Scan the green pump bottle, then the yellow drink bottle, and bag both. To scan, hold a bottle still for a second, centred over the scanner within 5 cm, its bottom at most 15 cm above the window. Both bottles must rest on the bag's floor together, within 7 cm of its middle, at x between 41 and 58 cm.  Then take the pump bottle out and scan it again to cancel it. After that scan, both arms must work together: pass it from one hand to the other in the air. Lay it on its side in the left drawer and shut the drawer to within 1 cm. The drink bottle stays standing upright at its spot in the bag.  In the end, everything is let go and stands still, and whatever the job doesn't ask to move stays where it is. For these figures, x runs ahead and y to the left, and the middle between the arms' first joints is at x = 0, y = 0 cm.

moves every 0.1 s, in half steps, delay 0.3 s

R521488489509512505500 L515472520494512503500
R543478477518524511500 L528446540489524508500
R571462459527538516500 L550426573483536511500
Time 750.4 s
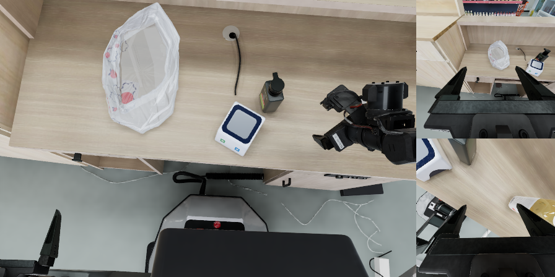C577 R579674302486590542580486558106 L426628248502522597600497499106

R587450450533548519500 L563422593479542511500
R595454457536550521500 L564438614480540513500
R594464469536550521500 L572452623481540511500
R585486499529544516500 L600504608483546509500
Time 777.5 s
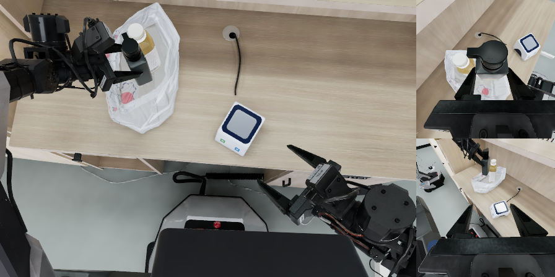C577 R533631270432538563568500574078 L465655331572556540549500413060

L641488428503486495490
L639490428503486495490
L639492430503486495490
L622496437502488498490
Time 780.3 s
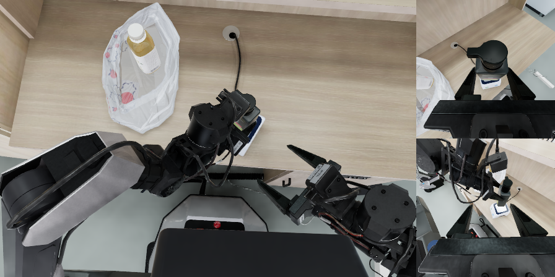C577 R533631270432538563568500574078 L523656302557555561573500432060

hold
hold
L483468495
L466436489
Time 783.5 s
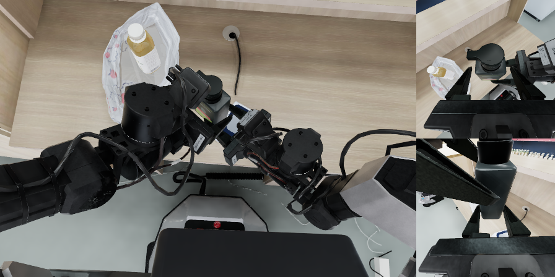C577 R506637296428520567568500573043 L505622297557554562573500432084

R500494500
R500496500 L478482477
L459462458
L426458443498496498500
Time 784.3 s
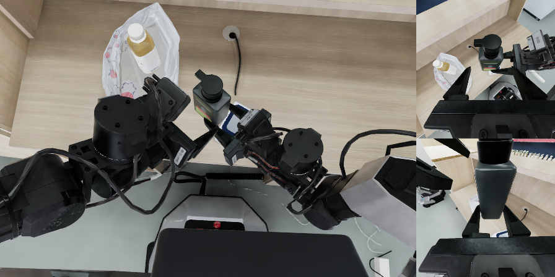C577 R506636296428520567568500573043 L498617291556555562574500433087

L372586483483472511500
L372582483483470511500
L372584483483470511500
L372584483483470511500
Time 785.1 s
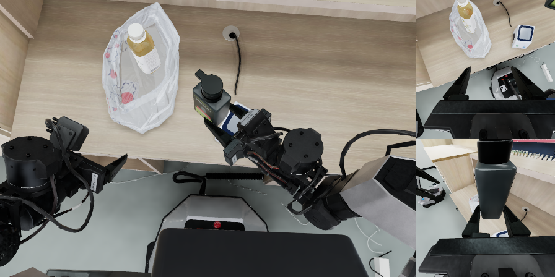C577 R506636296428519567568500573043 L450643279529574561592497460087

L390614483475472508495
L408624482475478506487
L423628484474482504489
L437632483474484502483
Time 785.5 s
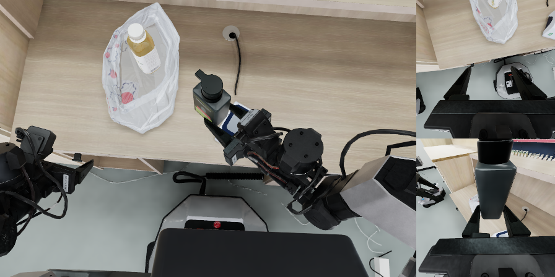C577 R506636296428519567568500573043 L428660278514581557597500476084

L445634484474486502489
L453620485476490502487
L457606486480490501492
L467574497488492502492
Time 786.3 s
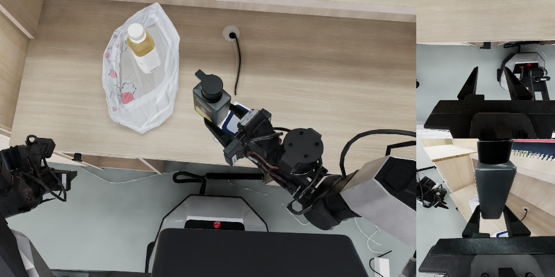C577 R506636296428520567568500573043 L407702274503594535600500493052

L496500501
hold
L496500501
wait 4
L500520524490500500500
L501540548480500501500
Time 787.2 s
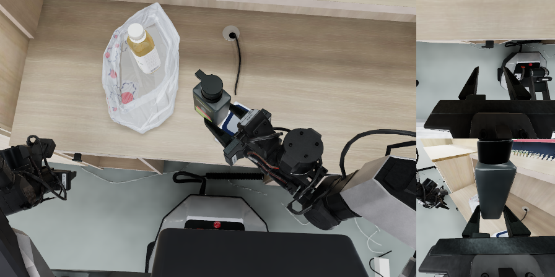C577 R506636296428520567568500573043 L406704274502594534600500494051

L506546564480502501500
L509548557484504500500
L506550540490502500500
L507552529
L507548517
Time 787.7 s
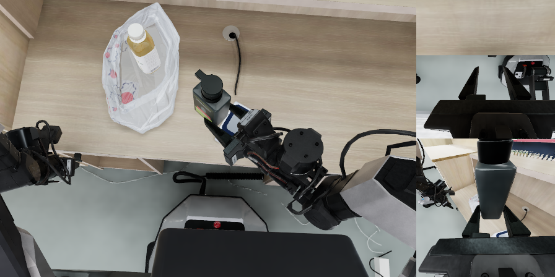C577 R506636296428520567568500573043 L405711282500597523600501494051

L508542513
L505524507498500498460
L505510503498500498460
L505502503500500498464
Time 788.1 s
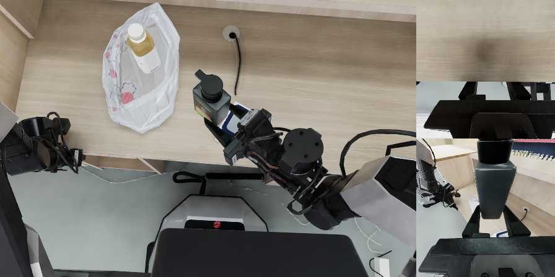C577 R506636296428520567568500573043 L405719288500598520600501493051

L500500502500500500474
L500500502500500500474
L501500504500500500474
hold
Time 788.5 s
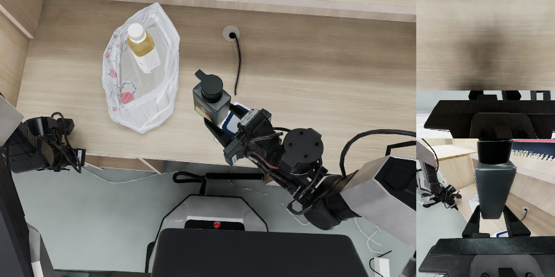C577 R506636296428520567568500573043 L406722288502598519600500492027

hold
hold
hold
L499500482
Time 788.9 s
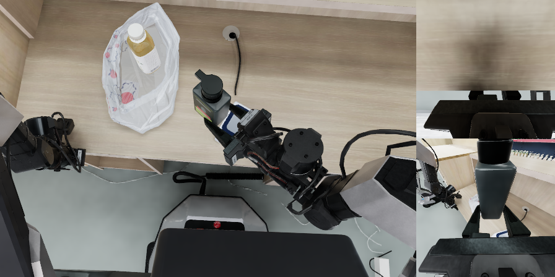C577 R506636296428520567568500573043 L406722288502598518600500492027

L496500462
L495500428
L491500392494498499490
L489502366484496500490
L488502360478494501490
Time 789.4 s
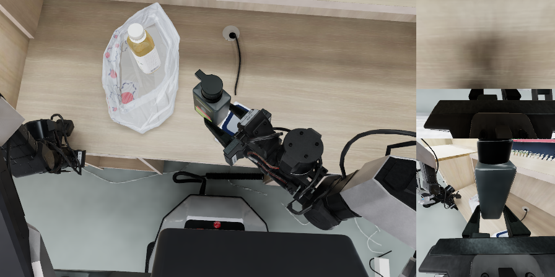C577 R506636296428520567568500573043 L406722288501597523600501492027

L489502364472494500490
L487500364466494501490
L487500366464492502490
L487500366462492504490
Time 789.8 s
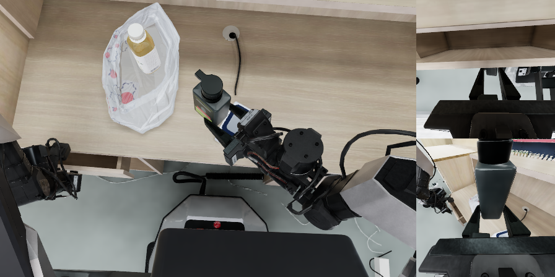C577 R506636296428520567568500573043 L405722270501598520599501489026

L489500388466490503490
L492500408472490504490
L495500442482494503490
L497500466488496502490
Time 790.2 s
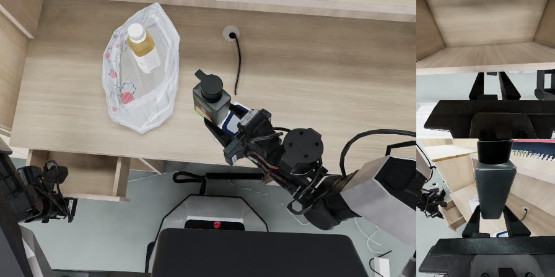C577 R506636296428520567568500573043 L403722251501600504599500489026

L497500478492496501490
L497500482494496501490
L497500482492496501490
L497500480492496501490
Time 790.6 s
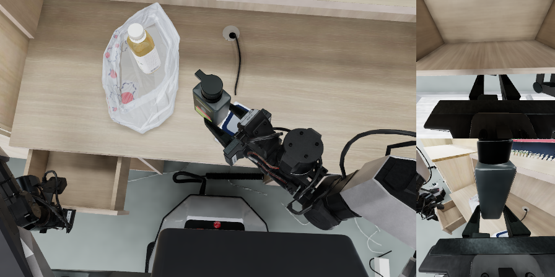C577 R506636296428520567568500573043 L403722243500600497600500491026

L497500482494496501490
L497500482494496501490
L497500482494496501490
L499500480494496501490
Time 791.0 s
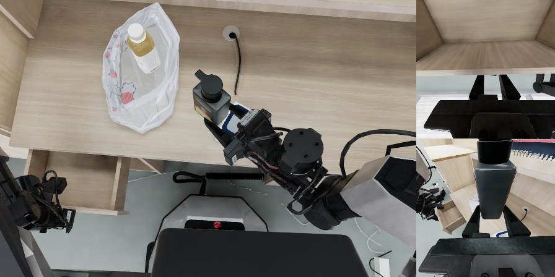C577 R506636296428520567568500573043 L403722243500600496600500491026

L497500482494496501490
L499500480492496501490
L497500482492496501490
L497500482492496501523
L497500482494496501523
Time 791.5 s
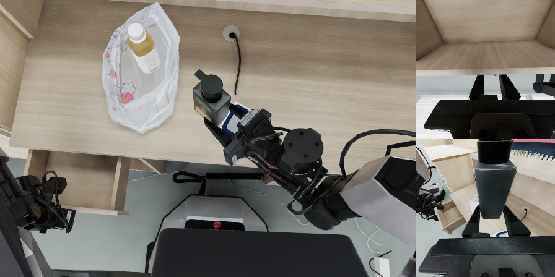C577 R506636296428520567568500573043 L403722243500600497600500491026

L499500482494498501519
L506500487
L505498493
L503498495
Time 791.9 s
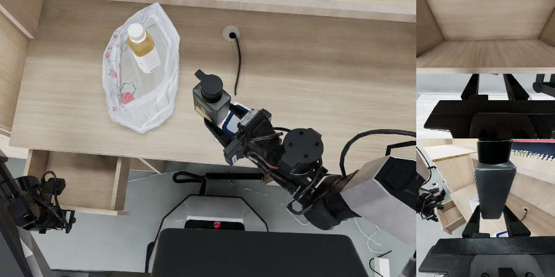C577 R506636296428520567568500573043 L402722242499600495600501493046

hold
L500466500498500500500
L500432502496500501500
L506398525506502501506
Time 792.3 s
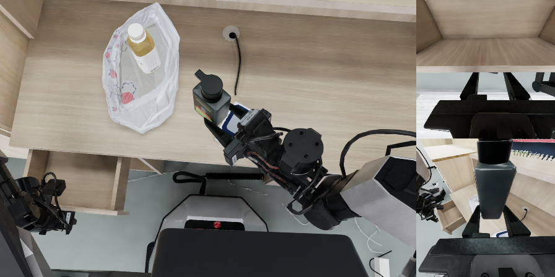C577 R506636296428520567568500573043 L402722241499600494600501493048

L512384541518504499506
L527380559534508497514
L539380569544510497511
L545382570546512497517
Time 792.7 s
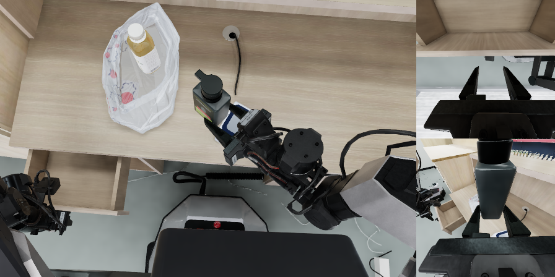C577 R506636296428520567568500573043 L404709242500600492600499493051

L545382570548514495512
L548380574550514494518
L550376577552512494512
L567378569549516492513
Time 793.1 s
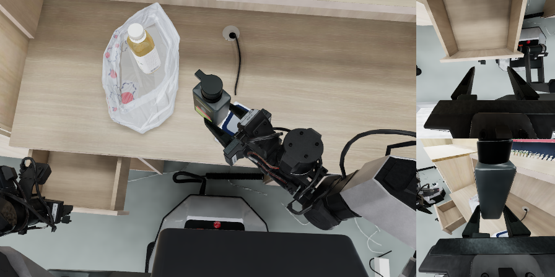C577 R506636296428520567568500573043 L412686253504598518599498486071

L582384560547520491508
L598396546541524488500
L606406532536526486500
L611416521532526485500
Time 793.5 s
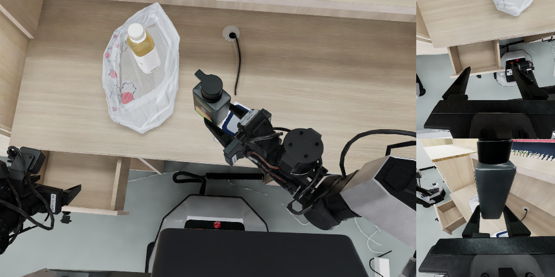C577 R506636296428520567568500573043 L423664266512588546598498479090

L614420519530526485500
L620420518532528483500
L626418517531530481500
L630414514531530481500
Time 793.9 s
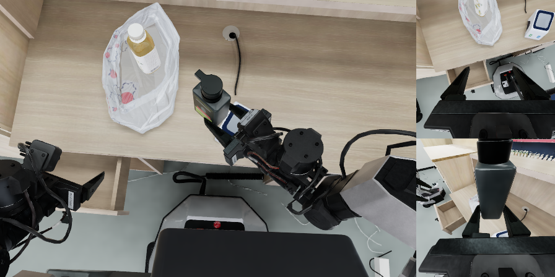C577 R506636296428520567568500573043 L441648272525574562594497466093

L632414514529530481500
L632418514528530482500
L628422515528528484500
L611446525526522486500
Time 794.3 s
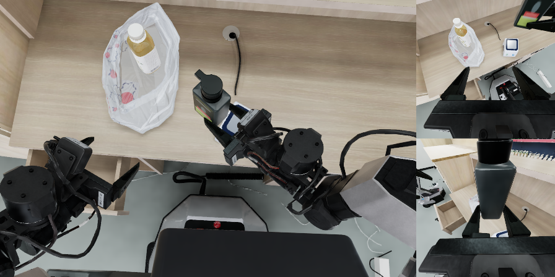C577 R506636296428520567568500573043 L464632276543556571587496450093

L595470536522518486500
L568492534513514492500
L547500529509510495500
L521498519506504497500
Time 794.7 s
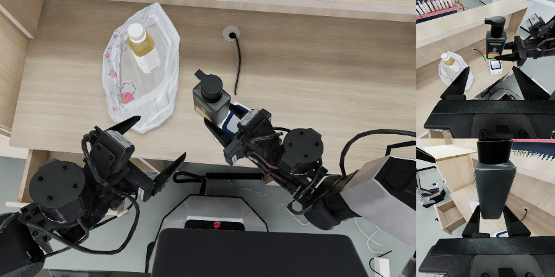C577 R506636296428520567568500573043 L486619280560537571577498436093

L507498509
L503496504
L500494502
L500496502
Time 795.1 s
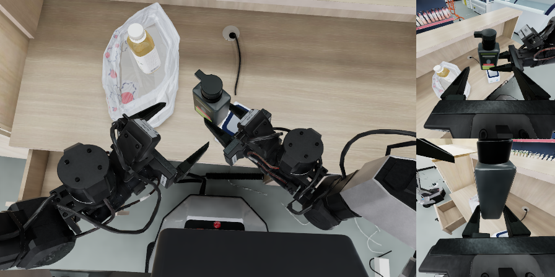C577 R506636296428520567568500573043 L494618285565531569573499432093

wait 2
L518506522502500498500
L537516541503498495500
L549530553504498497500
L551536553502498498500
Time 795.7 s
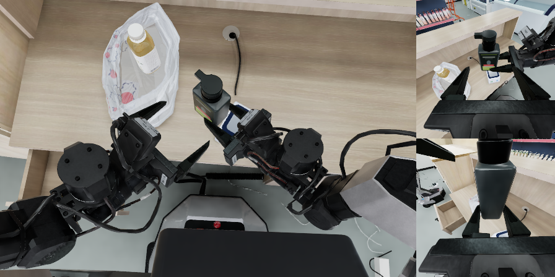C577 R506636296428520567568500573043 L495618285565530570573499432093

L542528546
L534520537502498498500
L518510522502500498460
L505502509502500498460
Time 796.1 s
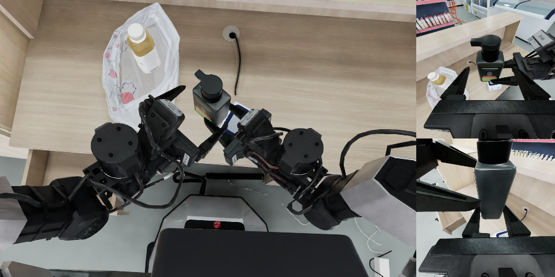C577 R506636296428520567568500573043 L503622295565527571574499433093

L500500502500500500460
L502498500500500500460
L502498500500500498460
L502498500500500498460
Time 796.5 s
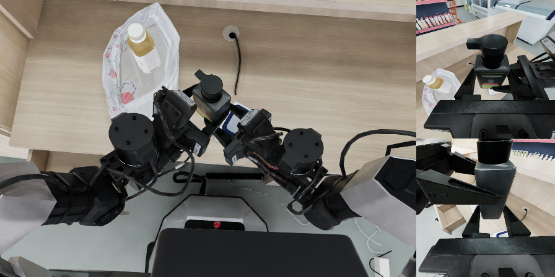C577 R506636296428519567568500573043 L506624298565526571574499433060

hold
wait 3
R500500500500500500526
R500500500500500500526
R500500500500500500523
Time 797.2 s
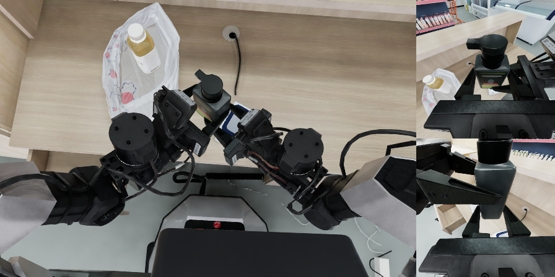C577 R506636296428519567568500573043 L506624298565527571574499433060

R500506498500500498505 L498496500
R500506498 L498496500
R500506498 L500496500
R500506498 L500496500
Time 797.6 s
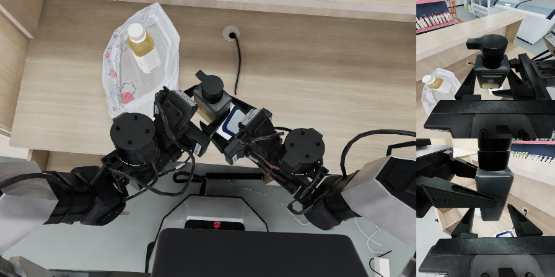C577 R506635297428518567568500573068 L506625298565527571574499433060

R519498481498500498500 L500496500
R537492466495500497500 L500496500
R558482446495500495500 L466504491495504509490
R571472436497500494500 L434514480486508516490
R567474439 L390518472478508526490
R559474448 L370520468475510532490
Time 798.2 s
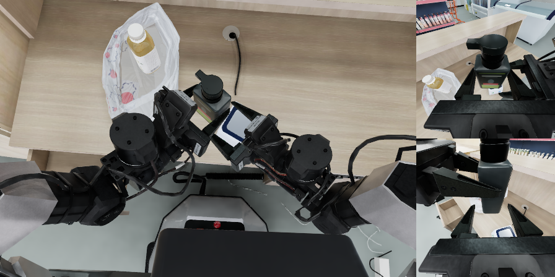C577 R510636292428521566568500573068 L506625298565528570573499432060

R543482463 L357522465473512535490
R534486470 L355522466473510535490
R518492485 L356526470473510537490
R507496495 L358530469473510537490
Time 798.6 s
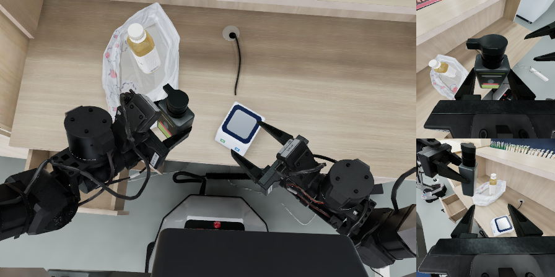C577 R522632282428524566568500574068 L486630291565551557566500425060

L362548473474510538490
L368564474474512540490
L379584474474514544490
L387602475474516544490
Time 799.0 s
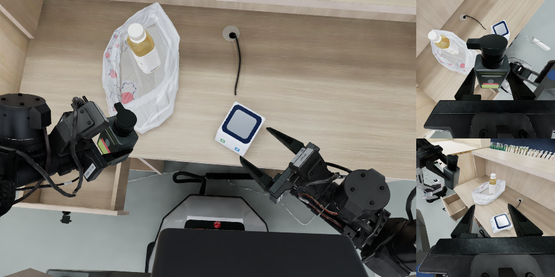C577 R524631279428524566568500574068 L463635284556572541557502418060

L392608472476518544490
L396612468476518544490
L399612465476520544490
L402610467476522542490
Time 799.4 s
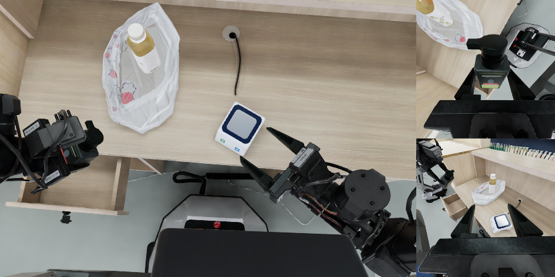C577 R525631279429523566568500573068 L437652279531592524542509410060

L401612465476520542490
L403614464476520542490
L417622462477518536490
L430630464480514529490
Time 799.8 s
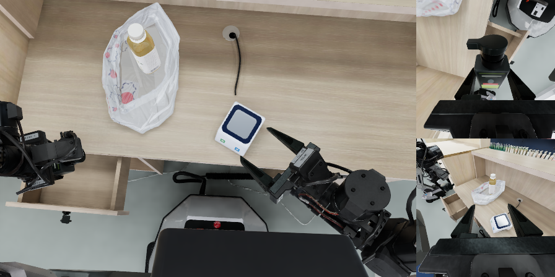C577 R525631279429523566568500573068 L416672275502599511523510403060

L452642465483508521490
L471648468484506513490
L491646471486504504490
L500642474490500500490
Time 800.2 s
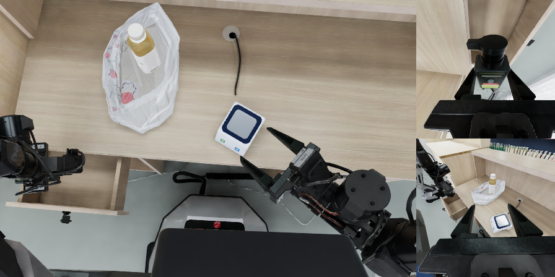C577 R525631279429523566568500573068 L400694273477597504509507401060

L503616481492500499490
L503594483492500499490
L502566488
L502550488
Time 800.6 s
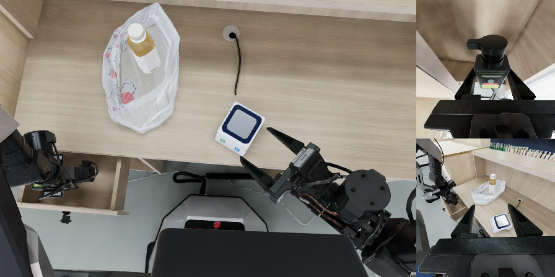C577 R525631279429523566568500573068 L397721271474596501507502400060

L502540488
L500538488
L500526488
L502512488
